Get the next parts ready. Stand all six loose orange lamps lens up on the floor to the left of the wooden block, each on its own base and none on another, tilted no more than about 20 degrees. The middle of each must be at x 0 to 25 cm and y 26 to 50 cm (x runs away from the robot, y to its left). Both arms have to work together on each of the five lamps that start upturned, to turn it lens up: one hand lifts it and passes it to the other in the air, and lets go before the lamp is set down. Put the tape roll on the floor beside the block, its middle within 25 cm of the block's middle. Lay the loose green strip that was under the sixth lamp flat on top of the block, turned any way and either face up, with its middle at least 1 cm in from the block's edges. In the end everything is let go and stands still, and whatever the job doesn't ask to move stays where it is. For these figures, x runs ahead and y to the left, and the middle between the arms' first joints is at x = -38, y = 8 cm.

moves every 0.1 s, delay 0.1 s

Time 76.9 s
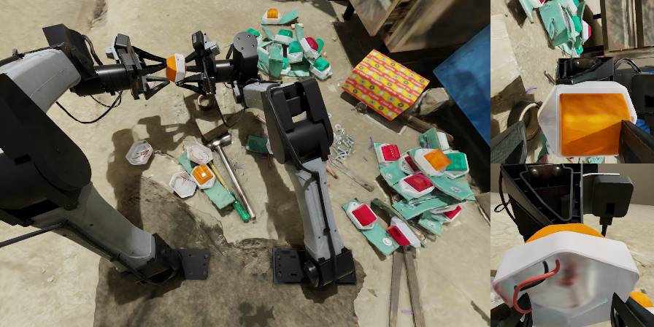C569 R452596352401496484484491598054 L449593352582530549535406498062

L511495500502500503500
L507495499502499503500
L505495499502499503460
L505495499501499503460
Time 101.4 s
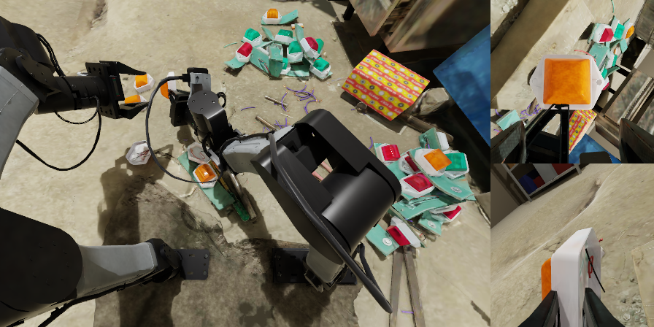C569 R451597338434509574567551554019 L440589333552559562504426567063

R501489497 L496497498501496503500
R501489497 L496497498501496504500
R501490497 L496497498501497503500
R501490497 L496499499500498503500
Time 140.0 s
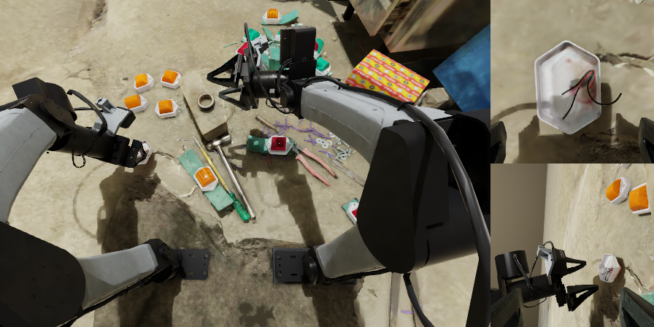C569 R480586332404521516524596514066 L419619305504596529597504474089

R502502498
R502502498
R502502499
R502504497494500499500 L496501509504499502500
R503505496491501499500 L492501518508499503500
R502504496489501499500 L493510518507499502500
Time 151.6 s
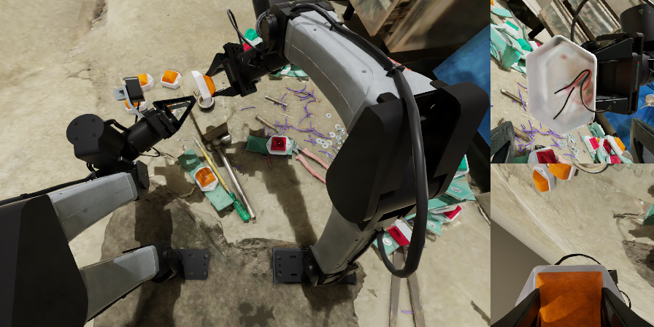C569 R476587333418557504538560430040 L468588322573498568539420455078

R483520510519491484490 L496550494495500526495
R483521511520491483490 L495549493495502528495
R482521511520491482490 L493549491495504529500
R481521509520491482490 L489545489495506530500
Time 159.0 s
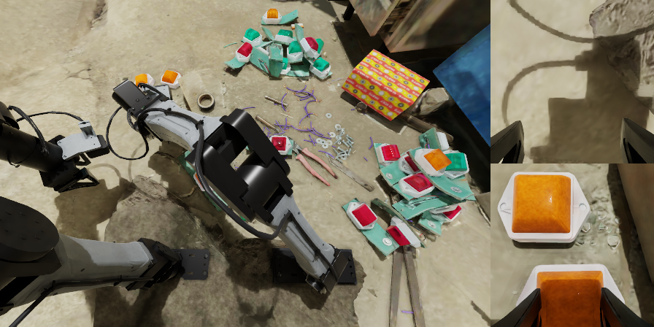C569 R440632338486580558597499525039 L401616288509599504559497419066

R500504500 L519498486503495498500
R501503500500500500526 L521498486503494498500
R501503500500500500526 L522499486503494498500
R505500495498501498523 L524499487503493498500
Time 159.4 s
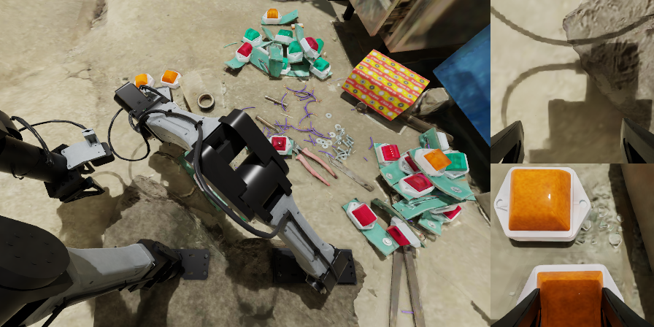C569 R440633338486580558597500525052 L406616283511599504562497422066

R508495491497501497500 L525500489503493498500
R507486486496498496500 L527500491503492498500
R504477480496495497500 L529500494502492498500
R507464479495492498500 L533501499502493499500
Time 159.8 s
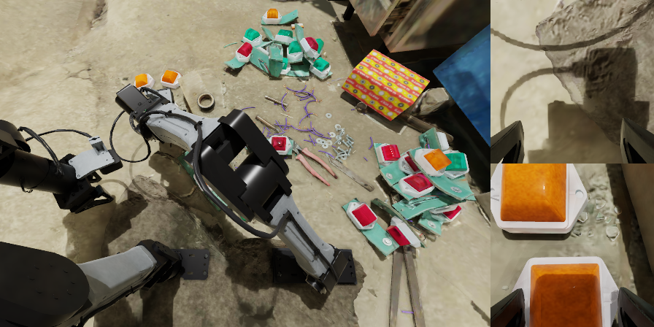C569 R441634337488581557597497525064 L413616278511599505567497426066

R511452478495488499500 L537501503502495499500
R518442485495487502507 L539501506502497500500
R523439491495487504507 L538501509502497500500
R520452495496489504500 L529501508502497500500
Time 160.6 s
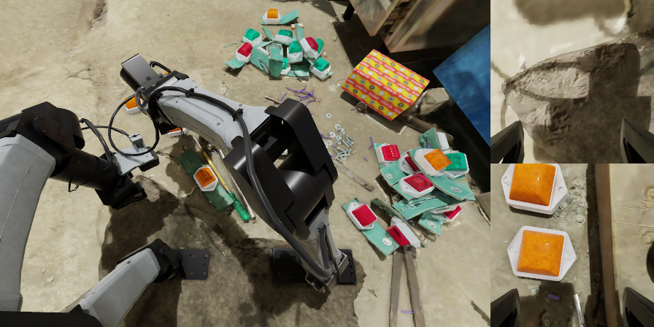C569 R453617333481586547591497541070 L433616280510599506567497426066

R537465501497490503507 L530503515502497502500
R538466500497489503500 L531503516502497502500
R539469500497489503500 L532504515502497502500
R540472500497489503500 L531504515502497502500
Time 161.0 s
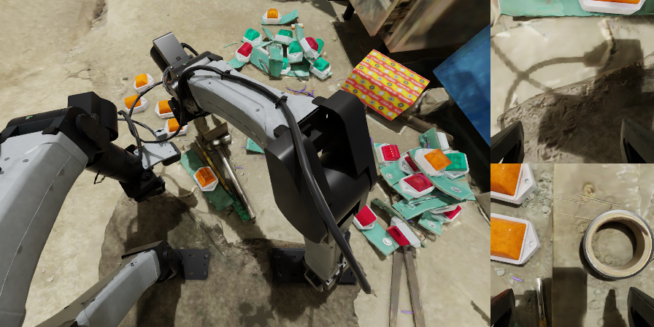C569 R466612336479588543588498547077 L443616284509599506564499423066

R540475498497489503500 L531505515502497501500
R540475498498490502500 L532506514501497501500
R538476497499490502500 L531506514501496501500
R534476497500490503500 L529504514502497501500
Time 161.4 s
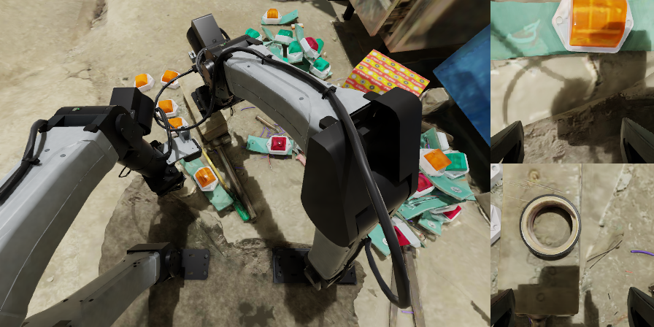C569 R480608338477589540585498552077 L454618287508600504562498422066

R522479494500492503500 L519501513503496501500
R517480495500494504500 L515499513504498501500
R513482495500496504500 L514498513504499501500
R514482495500497504500 L516499512503501500500
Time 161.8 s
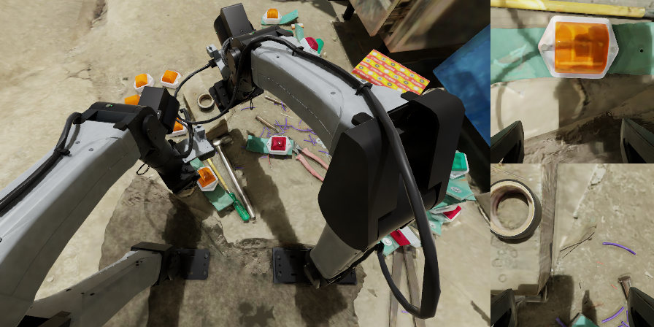C569 R489606340477589539583498555077 L461619288507600503562498422066

R514481495500498504500 L514499511503502500500
R514481496500499505500 L512499510503501500500
R510481495500499505500 L511499509504501500500
R506482493500499505500 L509498509504501500500
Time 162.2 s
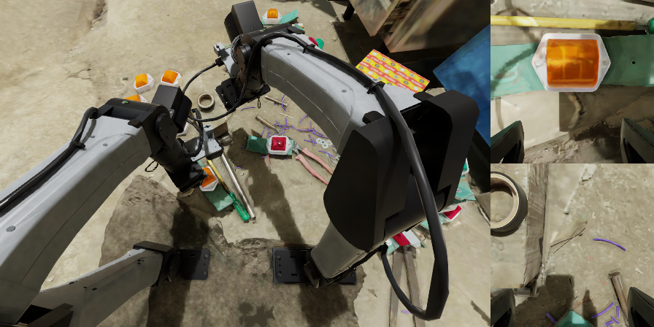C569 R494606341477589539583498555077 L464620289507600502560498420066

R505482493500499505500 L508498509504501500500
R506482494500499505500 L508499509503501500500
R508482495501500505500 L509499509503502500500
R507482495501500504500 L508499509503502500500
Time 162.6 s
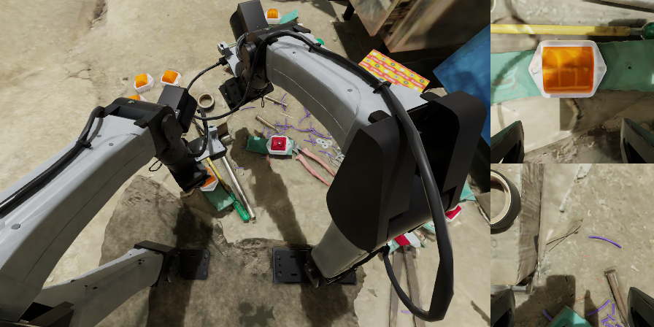C569 R496606341477589539584498555077 L466620289507600502559498419066

R503482494501499504500 L506498508504501500500
R500481494501499505500 L505498508504500500500
R500481494501499505500 L504498508504500500500
R500481494501499505500 L503498508504500500500
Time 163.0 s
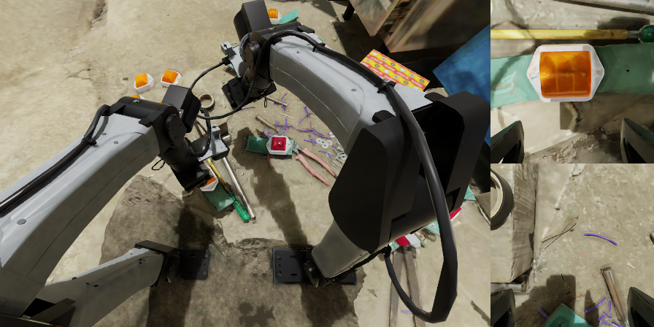C569 R497606341477589539584498554077 L467620289506600502558498418066

R500481494501499505500 L503498507503500500500
R500481494501499505500 L503498507503500500500
R500482494501499505500 L503498507503500500500
R500484495501499504500 L503498507503500500500
R499491496 L503498507503500500500
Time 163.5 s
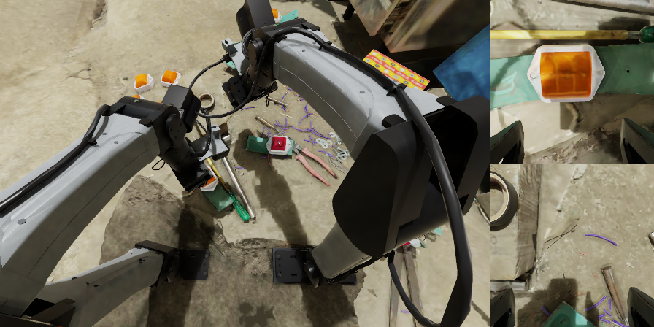C569 R497604341475589539584499554077 L467620289506600502558498418066

R499498497 L503498506503500500500
R499499498 L502499505
R499499498 L501499503
R499499498 L501499502
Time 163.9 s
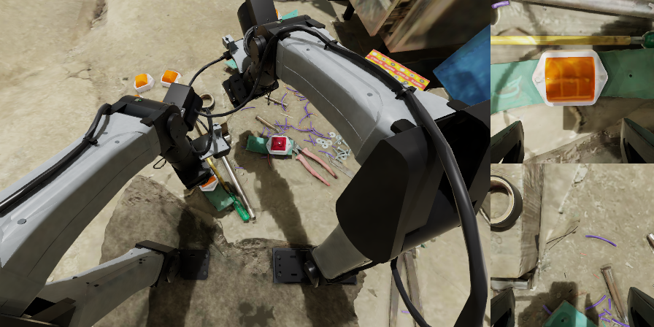C569 R497601340474588540584500555077 L468620291506600504558500418066

R499499499
R499499499
R499499499
R499499499
R499499499
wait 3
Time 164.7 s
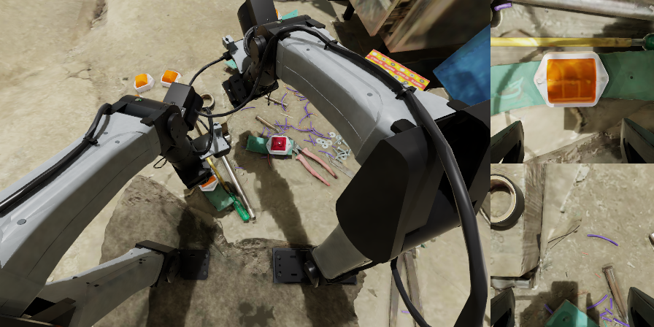C569 R497602340473588539584501555077 L468619291506600504558500418066

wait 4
R499498501 L498504504501497502500
R499498501 L496508508501495505500
R498498502 L500518509498496507500
R497498503 L505526509495499507500
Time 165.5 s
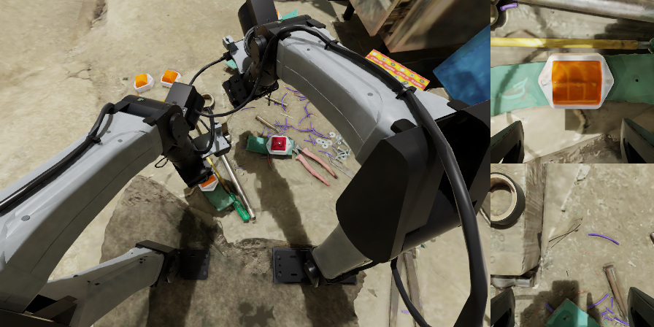C569 R497602340473588539583501555077 L468621292504600505559502420066

R496499503 L506528507495500506500
R494499504 L505525507497500504500
R493500504 L501520504
R493500505 L499519501
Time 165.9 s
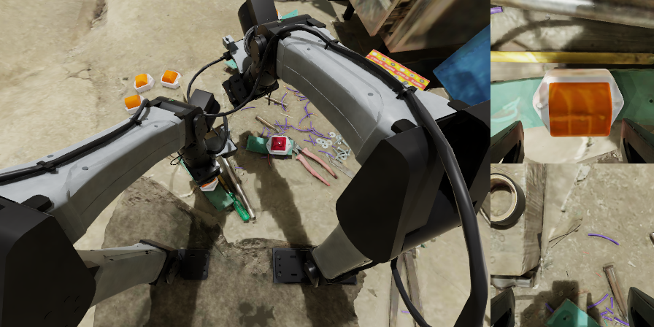C569 R497602340473588539583501555077 L470628294498600499559501419066

R494502505 L497520494498500501500
R493504505 L495522489496500502500
R492506505 L495519488495500502500
R491508505 L495515488495500502500
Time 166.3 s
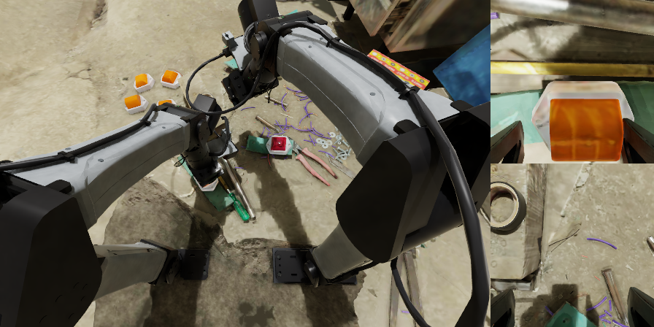C569 R497600341473587541583501555077 L470633295497600500559501419065

R490509504 L496511490496500501500
R490510504 L496509490497500501500
R490509505498502500500 L496508490497500501460
R491509505 L496507491496500501460
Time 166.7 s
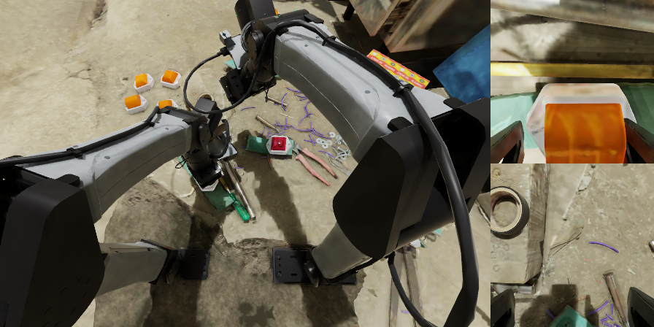C569 R495600341472587540583501556077 L470635294497600499559501419065

R491509505 L496506492497500501460
R490509504 L496506491497500501460
R490509504 L493501484493500502460
R490509504 L491496477490500503460
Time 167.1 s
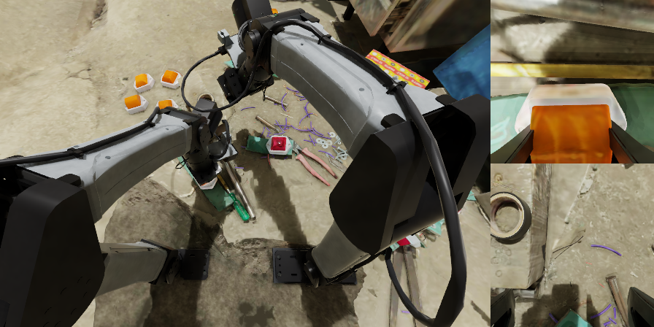C569 R494600342472587540583502555077 L470635294497600499559501419042

R490510504 L492487479491499503490
R490510504 L494479484494499503490
R489510504 L489474497498494501490
R489510504 L483473506500489500490
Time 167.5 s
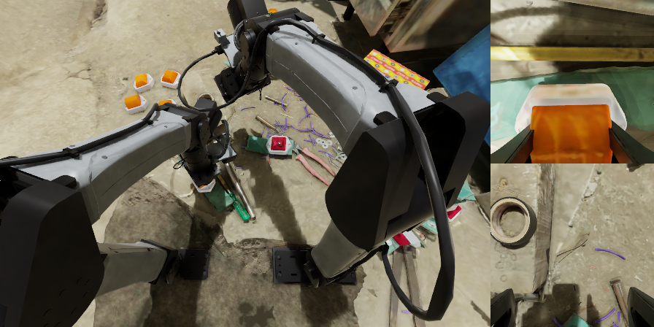C569 R492600343471587540583502555077 L469632292496600494559498419042

R489510504 L474476513501483500490
R489511503499503498500 L467480516500479500490
R492511503499503498500 L475488508499484501490
R491510503499503498500 L474493509498484501490
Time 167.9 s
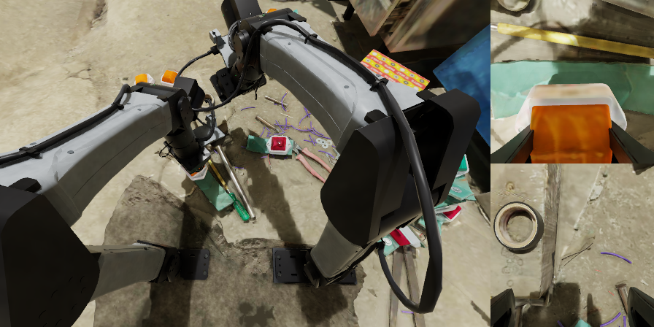C569 R489601343471587540583503555077 L462624299497600499572501430042

R490510504 L471497510497482500490
R490510504 L472497510497483500490
R488511503 L469496514498482500490
R488511502 L470497515498482500490
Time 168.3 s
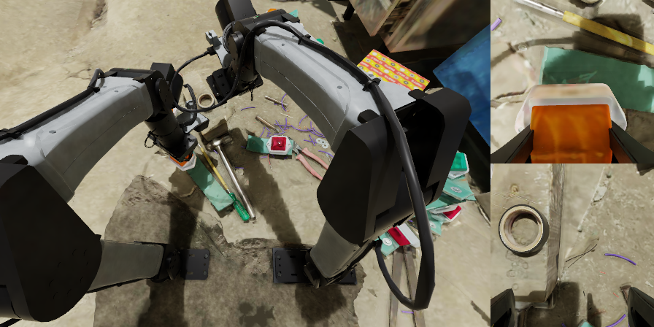C569 R487601343471587540584503555077 L454622305497600500583503444042

R489510503 L470498514498482499490
R488510503 L467499514499481499490
R488510504 L467500514499481499490
R488510503 L470500514499482499490
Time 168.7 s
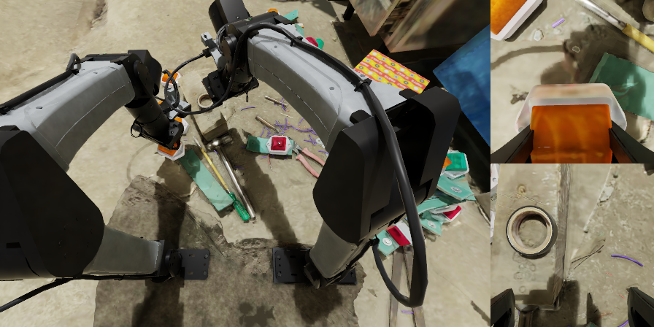C569 R485602342471587539584503555077 L444621313497600502592504460042

R487510503 L469502516499481499490
R487510503 L468502516499480498490
R487509504 L470503514499482498490
R487510504 L468504515499480498490
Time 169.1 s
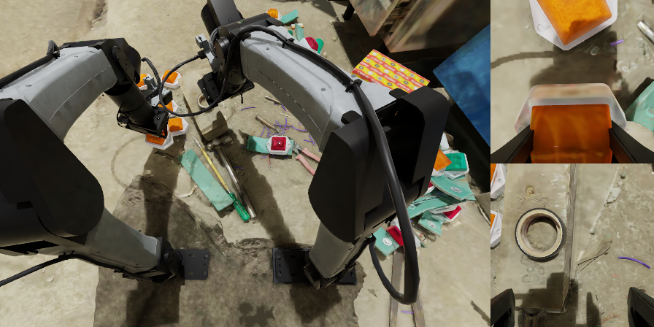C569 R482602341472588539583503555077 L434620321496600504598504478042

R486510504 L469505516500479497490
R488510504 L474505513500482497490
R487510504 L473506515500479497490
R486509504501502498500 L472507517501477496490
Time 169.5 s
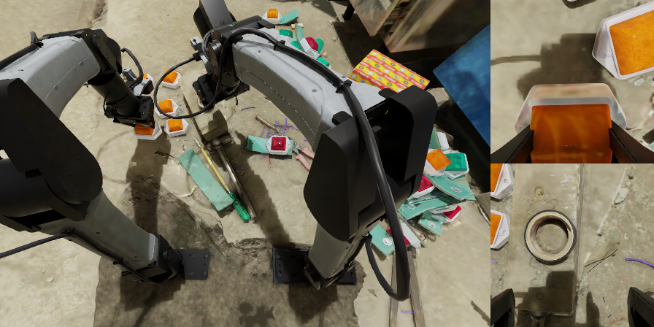C569 R479603340472588538583503555077 L424621328496600506600504497042

R488508505 L479506514500482497490
R488509504 L479509512500482496490
R490510503 L482509510500483497490
R490510504 L483508511501484497490
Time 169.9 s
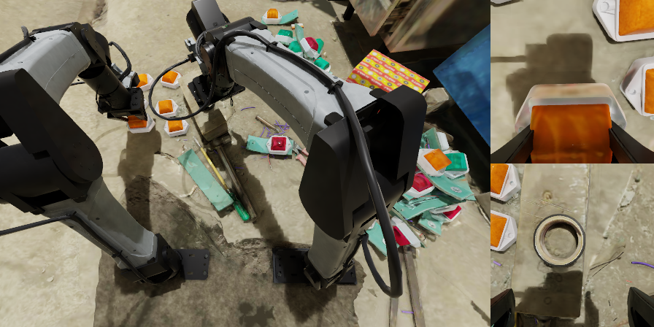C569 R477604340472588539583502555077 L417622334496600508599503515042

R490510504501501499500 L484509509501486497490
R490509504 L486509508501490497490
R491508505 L488509508501492498490
R491509504 L489509506500494498490
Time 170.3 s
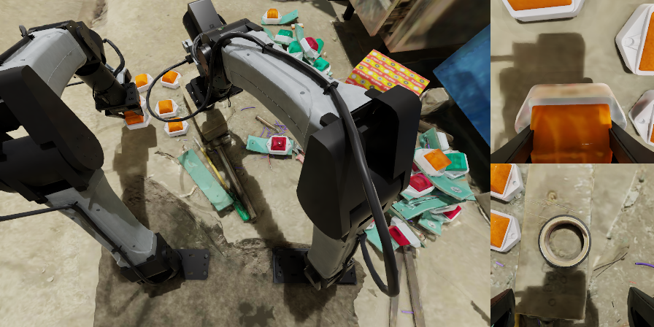C569 R475604340472588539583502556077 L413623338496599509596502527042

R492509504 L491508505500495499490
R492509505 L492509503500496498490
R493509505 L493511500499497498490
R493509505 L493513499498497498490
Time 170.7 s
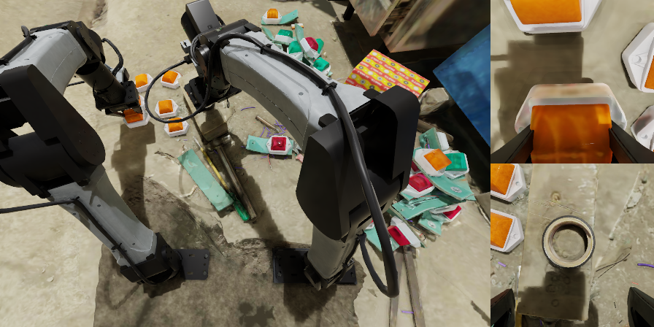C569 R475604339472588539583502556077 L411625341495599510595501531042

R493509505 L493513499498498498490
R493509505 L495510499
R493509506 L495506499
R494509506 L496504499
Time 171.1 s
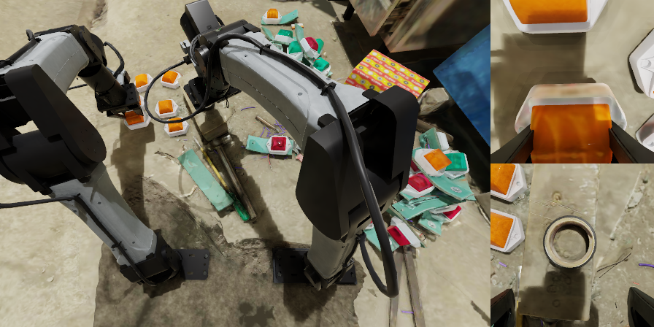C569 R474604339472588538583502556077 L411627341496600508595501531042

R494509506 L496504499
R494508506 L496505497
R494508506 L496505497
R494508506 L496505497
R494508506 L496505497
R494508506 L496505497
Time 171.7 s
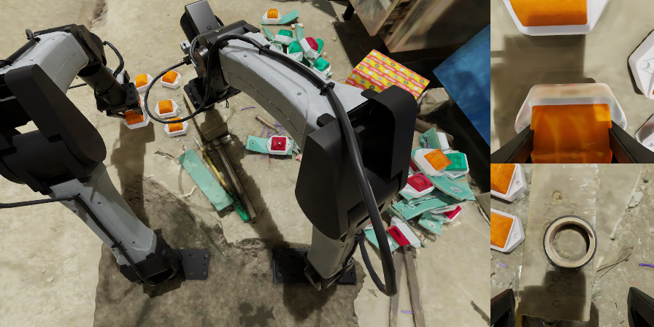C569 R474604339472588538583502556077 L410627341496600509595501532042

R495507504 L497505498
R497503503 L499505499
R499499502 L500503499
R500498502 L501502500
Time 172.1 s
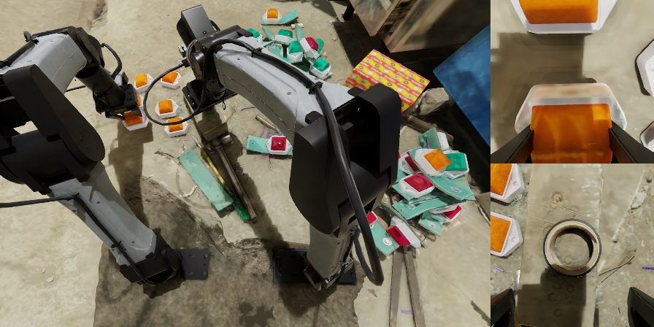C569 R473607340473588539583501555077 L409628340497600508594500533042

hold
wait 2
R496501506502500501500 L499504503501500501490
R493503511503500502500 L498507506503500501490
R490514515 L499512504
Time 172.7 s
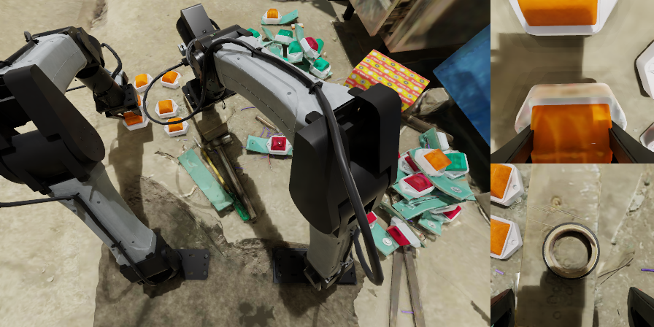C569 R472606341473587540584501555077 L409628341497600509594500533042

R489523516501500500500 L500517500500500500490
R490526514 L502518495
R491525512 L502516495497500499490
R493517509 L503513494
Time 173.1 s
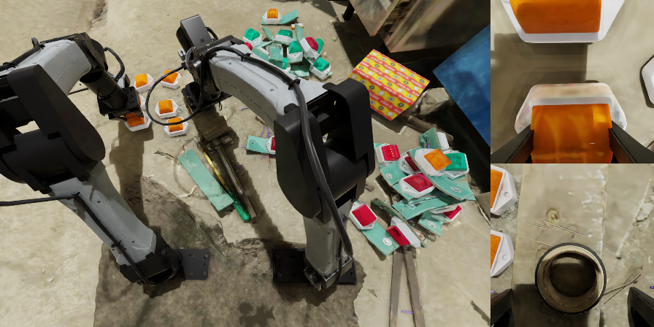C569 R470614345473588540584501555077 L409632341496599510594500533042

R493512509501499501500 L502509495
R494512508 L502506496498500500523
R494514507500500500500 L502504496499500500523
R496513504 L505499489496500498520
